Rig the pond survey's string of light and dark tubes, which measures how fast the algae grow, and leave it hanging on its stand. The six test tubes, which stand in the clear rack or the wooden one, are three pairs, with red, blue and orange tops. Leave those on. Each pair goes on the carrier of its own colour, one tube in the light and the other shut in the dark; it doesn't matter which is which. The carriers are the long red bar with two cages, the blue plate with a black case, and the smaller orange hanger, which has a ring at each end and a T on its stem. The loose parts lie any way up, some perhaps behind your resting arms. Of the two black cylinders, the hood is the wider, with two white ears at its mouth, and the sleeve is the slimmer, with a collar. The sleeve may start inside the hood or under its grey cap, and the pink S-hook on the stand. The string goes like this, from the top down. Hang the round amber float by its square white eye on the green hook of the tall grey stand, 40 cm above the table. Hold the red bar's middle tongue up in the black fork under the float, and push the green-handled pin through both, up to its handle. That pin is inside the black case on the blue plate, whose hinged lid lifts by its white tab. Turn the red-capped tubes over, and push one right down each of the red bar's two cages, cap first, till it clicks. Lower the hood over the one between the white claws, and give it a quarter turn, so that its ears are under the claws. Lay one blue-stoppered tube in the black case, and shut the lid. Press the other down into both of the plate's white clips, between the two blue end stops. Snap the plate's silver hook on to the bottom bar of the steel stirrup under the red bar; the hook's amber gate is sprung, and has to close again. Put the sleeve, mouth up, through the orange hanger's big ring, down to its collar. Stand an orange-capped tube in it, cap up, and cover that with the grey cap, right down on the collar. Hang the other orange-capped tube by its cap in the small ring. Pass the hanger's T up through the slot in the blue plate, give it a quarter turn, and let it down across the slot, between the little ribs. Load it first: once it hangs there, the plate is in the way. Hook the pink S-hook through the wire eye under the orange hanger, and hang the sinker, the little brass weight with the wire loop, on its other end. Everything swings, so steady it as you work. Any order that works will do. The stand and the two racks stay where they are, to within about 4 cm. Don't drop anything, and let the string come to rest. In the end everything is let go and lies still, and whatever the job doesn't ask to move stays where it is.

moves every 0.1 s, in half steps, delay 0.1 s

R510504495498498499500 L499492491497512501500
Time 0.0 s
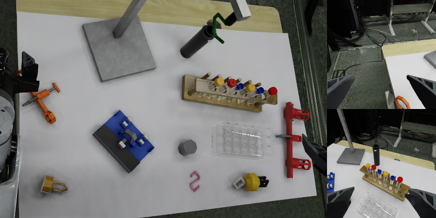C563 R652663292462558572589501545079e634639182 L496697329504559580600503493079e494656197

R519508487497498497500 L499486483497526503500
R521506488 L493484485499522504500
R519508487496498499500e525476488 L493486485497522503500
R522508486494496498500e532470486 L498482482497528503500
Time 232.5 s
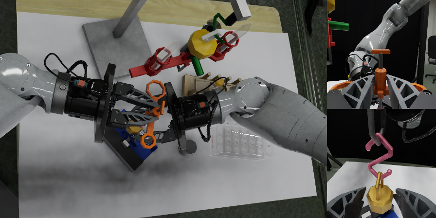C563 R564706297409534477476501597046e651625265 L569673297599492485485500401016e468631254

hold
hold
hold
R510498501
R520494505
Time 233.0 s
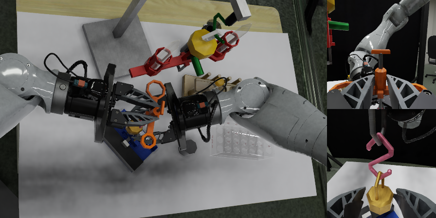C563 R564706296409534477476501597046e651625265 L569673297599492485485500401016e468631254

R523494506
R522492510
R520492509
R518494508
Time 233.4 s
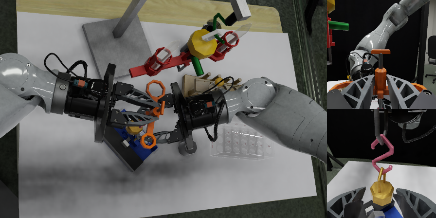C563 R568705297409534477476501597046e652624265 L569673297599492485485500401016e468631254

R514496507
R514488507
R518480508
R523476508
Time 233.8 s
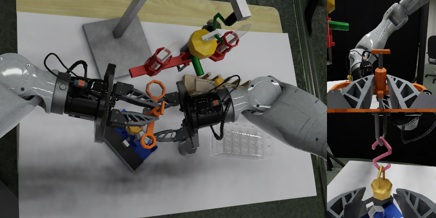C563 R571703298409534477476501597046e654622264 L569673297599492485485500401016e468631254

R523476508
R514482507
R507492504
hold
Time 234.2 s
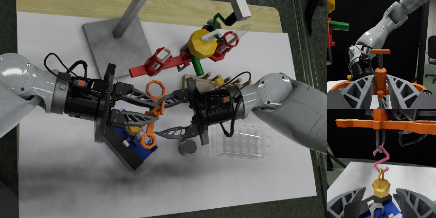C563 R574699299409534477476501597046e656620263 L569673297599492485485500401016e468631254

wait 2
R512498515501506496500e508496494
R541494548499522489500e524490479
R583486585498540480500e541480459
R622478607498550474500e550470447
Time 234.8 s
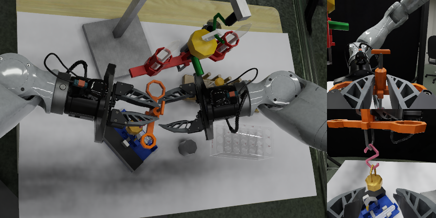C563 R580698305409539486486503599046e659618260 L569673297599492485485500401016e468631254

R643468608500552470500e550464445
R635466588501544473500e542464451
R593472555502528482500e526474469
R539488522501512492500e511490487
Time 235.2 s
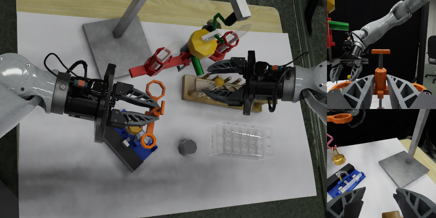C563 R606693325418556514519503598046e668612251 L569673297599492485485500401016e468631254

R508498503
hold
hold
hold
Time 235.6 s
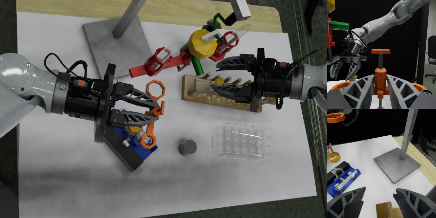C563 R608692326420558517522502598046e669611250 L569673297599492485485500401016e468631254

R504500518503500499500e494506506
R518496559504504493500e481520523
R530488605506510487500e465534541
R536480629506516489500e450542553
R531478620501520496500e443540555
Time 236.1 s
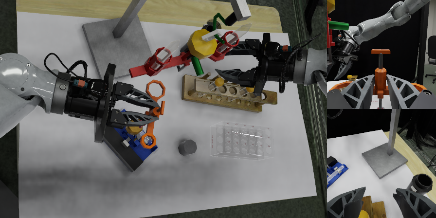C563 R614692339425563521526499597046e664615255 L569673297599492485485500401016e468631254

R523486593496520501500e448532548
R510490556495514502500e464520532
R500494523499506502500e485508512
R498496506
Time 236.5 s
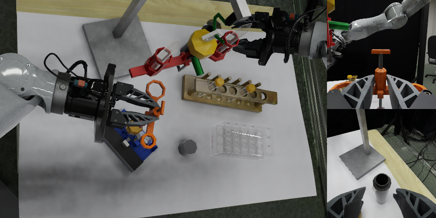C563 R618690354429565527536500593046e656621263 L569673297599492485485500401016e468631254

hold
hold
hold
R490508505
R483516507
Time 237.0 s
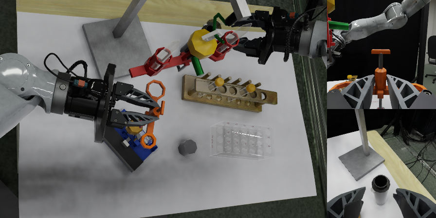C563 R618689355429564528536500593046e656621263 L569673297599492485485500401016e468631254

R476520509
R478516507
R478516509
R478518509
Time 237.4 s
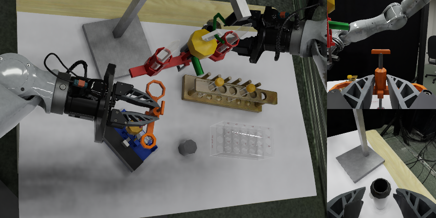C563 R614693356429564528536500593046e653623265 L569673297599492485485500401016e468631254

R476518509
R484512505
R485512506
R483514507
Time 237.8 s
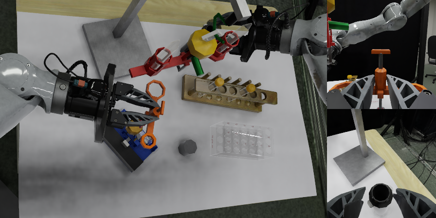C563 R611696358429564528536500593046e649624267 L569673297599492485485500401016e468631254

R485510506
R493502502
hold
hold
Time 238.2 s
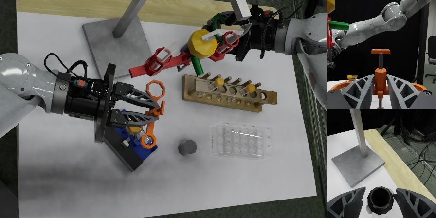C563 R609697358428564528536500593046e648625268 L569673297599492485485500401016e468631254

R500500500500500500460
R500500500500500500460
R500500500500500500468
R500500500500500500473
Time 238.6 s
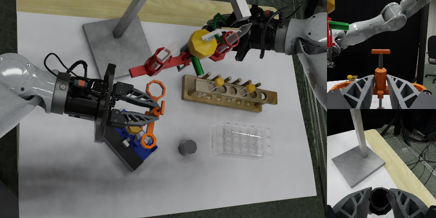C563 R609697358428564528536500593028e648625268 L569673297599492485485500401016e468631254

R500500500500500500473
R500500500500500500473
R500488500
R500476500
R499474502
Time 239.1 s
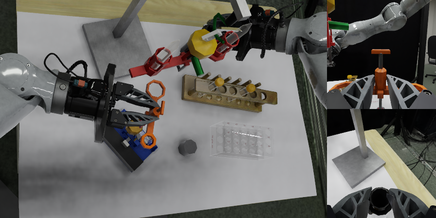C563 R609696358429564528536500593028e649624268 L569673297599492485485500401016e468631254

R499474502
R500472500
R502468501
R500470500
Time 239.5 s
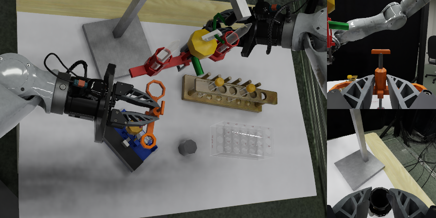C563 R609691358429564528536500593028e651623266 L569673297599492485485500401016e468631254

R498470499
R498468499
R500468500
R500468500
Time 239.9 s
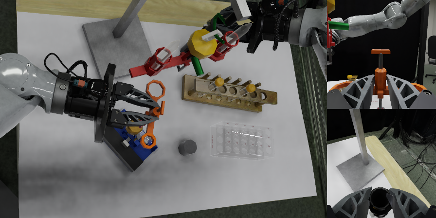C563 R609685358429564528536500593028e654621265 L569673297599492485485500401016e468631254

R500468500
R500466500
R500478500
R499478502
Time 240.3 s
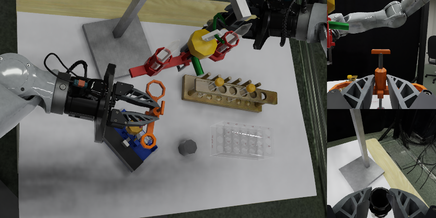C563 R609680358429564528536500593028e656619264 L569673297599492485485500401016e468631254

R498472499
R497464501
R499466502
R500468500
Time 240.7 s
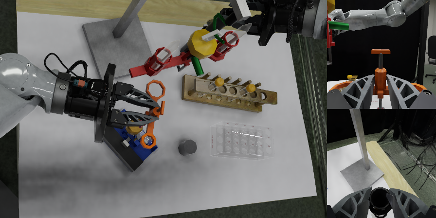C563 R609674358429564528536500593028e658617263 L569673297599492485485500401016e468631254

R500478500
R498488499
R498496499
hold
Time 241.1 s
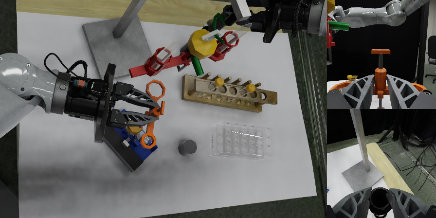C563 R609671358429564528536500593028e659616263 L569673297599492485485500401016e468631254

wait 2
L512506477499494502490
L524512453499486502490
L533516433498486499490
L535516434499486497490
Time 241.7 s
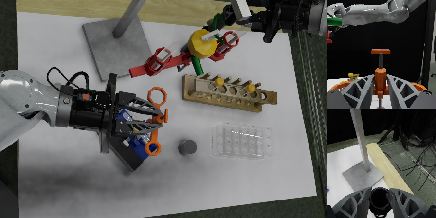C563 R609671358429564528536500593028e659616263 L572675293599493493493500400016e465632250

L540518440500482500490
L543520443498478499490
L526508462498488499490
L525510470498488499490
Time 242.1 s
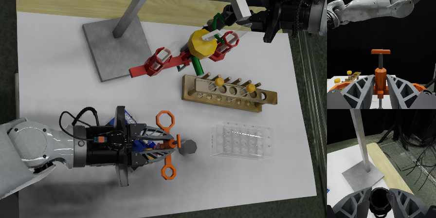C563 R609671358429564528536500593028e659616263 L579679284600493506506501400016e462634243

L527516482500482500490
L534516467498486499490
L520508479498492499490
L518506491499492497490e510518478
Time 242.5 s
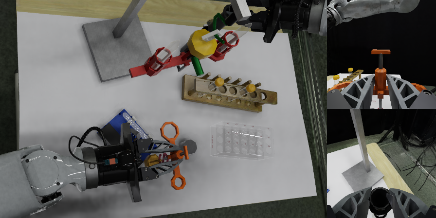C563 R609671358429564528536500593028e659616263 L584682279598494517517500401016e463638238

L519510500500490500490e513520479
L519510500500488500490
L515506501500490500490
L516506497500492500490
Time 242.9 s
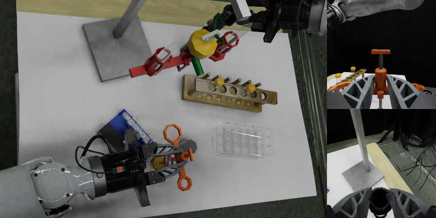C563 R609671358429564528536500593028e659616263 L587683279597494523523500403016e465641235

L515506499500494500490
L513506498501494498490
L511506499500494500490
L507502498
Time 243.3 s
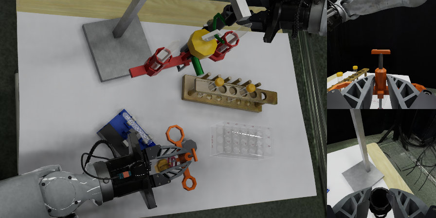C563 R609671358429564528536500593028e659616263 L590685279596494529529500404016e467643234

L503498499
hold
hold
hold
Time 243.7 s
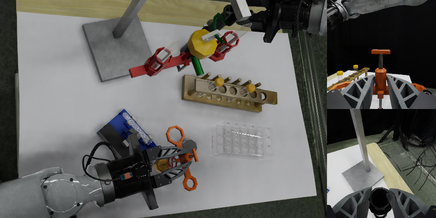C563 R609671358429564528536500593028e659616263 L590686279595494530530500405016e468644233

hold
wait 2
R498496489503492497490e508492496
R493488453512470489490e524474485
R491488404519444481490e544450471
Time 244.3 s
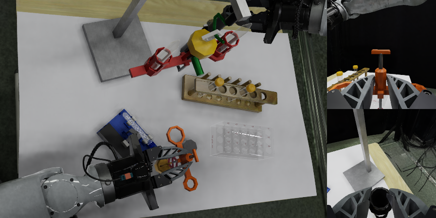C563 R608670358428564527534499594028e659616263 L590685279595494530530500404016e468644233

R496498357520430479490e555436457
R506510329512428483490e554434447
R514516336504440489490e543444449
R512514386500462494490e525462464
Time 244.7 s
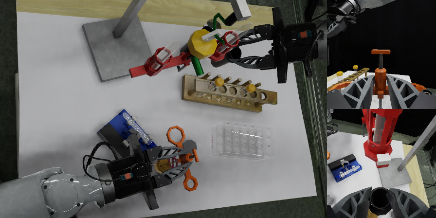C563 R607669328429571499483484597028e669604254 L590685279595494530530500405016e468644233

R507506449499484497490e510484484
R500502487
hold
hold
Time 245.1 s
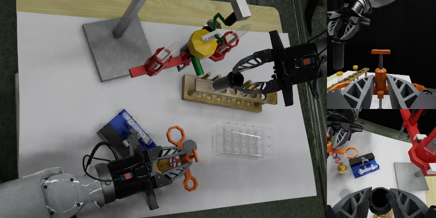C563 R608671318431572491471485595028e672599250 L590685279595494530530500405016e468644233

hold
R492496487496498501490e503496499
R470480458490494503490e506482494
R449466421484490505490e511468487
R441458400478488507490e513464481
R448460400478490507490e511470480
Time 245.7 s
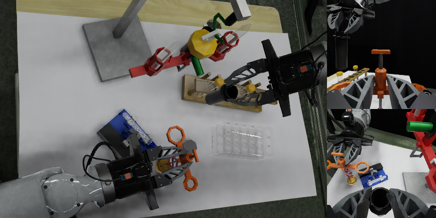C563 R601666306430568481467492594028e673596249 L590685279595494530530500405016e468644233

R467472430484494505490e508480484
R488488468493498502490e503490492
R500498494
hold
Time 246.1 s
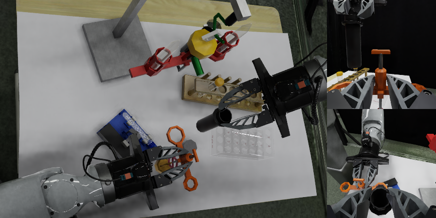C563 R595662295428564472464500593028e675593246 L590685279595494530530500405016e468644233

hold
hold
R489500496
R477500492
R472500488
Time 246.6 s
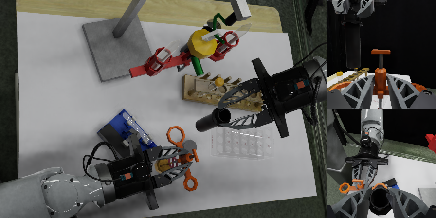C563 R594661295428564473465500594028e675592246 L590685279595494530530500405016e468644233

R470502488
R482502492
R482502490
R476502490
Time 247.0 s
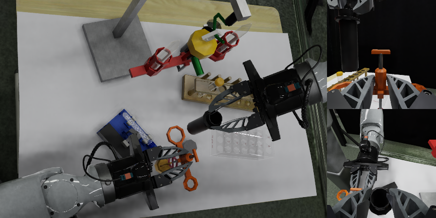C563 R590661293428564473465500594028e674593247 L590685279595494530530500405016e468644233

R471502486
R471502486
R482502490
R486508491
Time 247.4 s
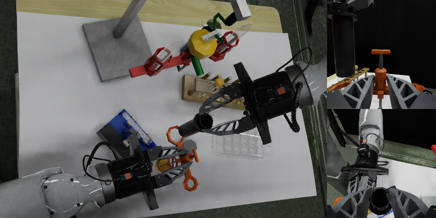C563 R584661291428564473465500594028e674593248 L590685279595494530530500405016e468644233

R484516492
R488520492
R496522494
R499526497
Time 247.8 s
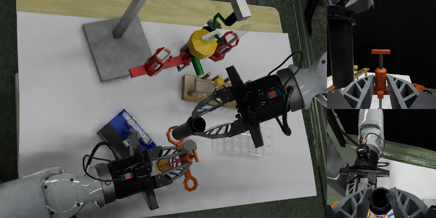C563 R582664290428564473465500594028e673594249 L590685279595494530530500405016e468644233

R499530497
R499532497
R500526500
R501526498
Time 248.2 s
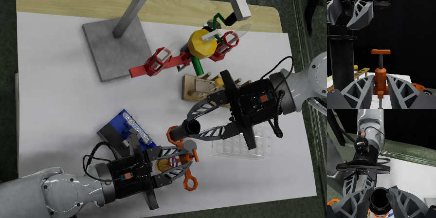C563 R582669290428564473465500594028e673596250 L590685279595494530530500405016e468644233

R501530498
R499532497
R499532497
R499524497
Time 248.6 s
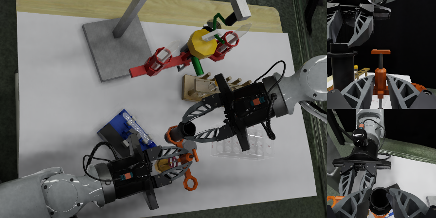C563 R582675290428564473465500594028e672597252 L590685279595494530530500405016e468644233

R501524498
R500528500
R501532498
R499532497
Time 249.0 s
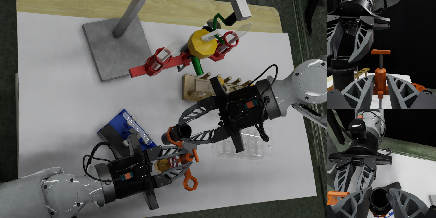C563 R582679290428564473465500593028e671599253 L590685279595494530530500405016e468644233

R499524497
R499522497
R500522500
R501518498
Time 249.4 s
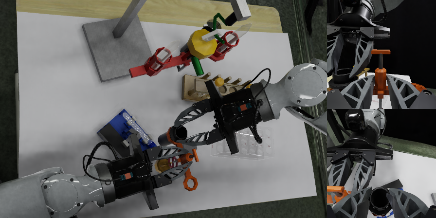C563 R582685290428564473465500594028e670601255 L590685279595494530530500405016e468644233

R501508498
hold
R498502499500500500515
R498502499500500500515
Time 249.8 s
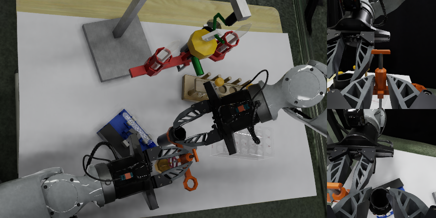C563 R582686290428564473465500594028e669601255 L590685279595494530530500405016e468644233

R498502499500498500513
hold
hold
hold
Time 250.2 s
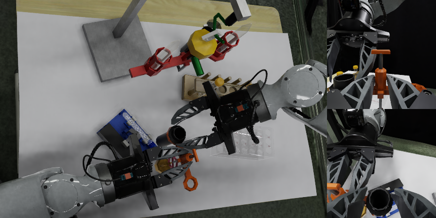C563 R582686290428564473464500593041e669601255 L590685279595494530530500405016e468644233

hold
R510492501
R517484506
R521478512
R518482510
R518484510
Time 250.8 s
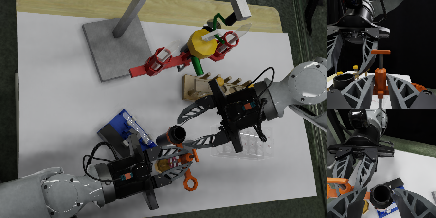C563 R585684290429564472463500593041e670600254 L590685279595494530530500405016e468644233

R520482509
R521478512
R516482510
R508490507
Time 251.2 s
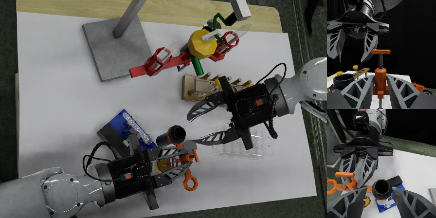C563 R588680292429564472463500593041e671598253 L590685279595494530530500405016e468644233

R503496503
hold
hold
R518506521502506501500e501504496
R553520554503516503500e500510494
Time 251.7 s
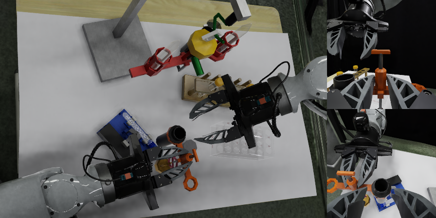C563 R589680292429564472464500593041e671598252 L590685279595494530530500405016e468644233

R567528559503520503500e501512492
R541520529502512501500e502508494
R509506503
hold
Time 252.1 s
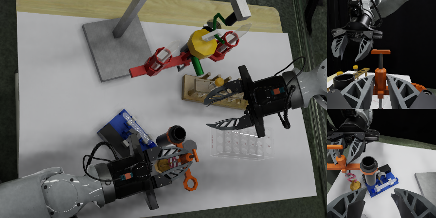C563 R598683301425563481473497596041e672600251 L590685279595494530530500405016e468644233

hold
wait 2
R507504511500502500500e499504504
R526512536501510498500e496512507
R550522564499518497500e489520513
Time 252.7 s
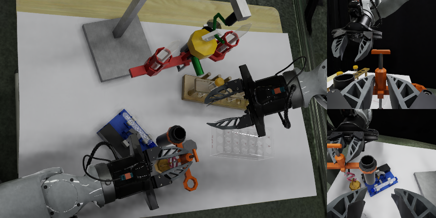C563 R600683303425563482474497597041e671601251 L590685279595494530530500405016e468644233

R570530581499526497500e486530516
R584534588499530497500e482536517
R590536577496532499500e480538514
R583534560496530501500e481536513
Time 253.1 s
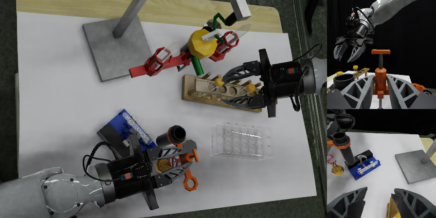C563 R614689319424565496492498600041e669606254 L590685279595494530530500405016e468644233

R570530543496526501500e485530507
R543522523497518501500e490520505
R516510508499508502500e496510501
R502504501
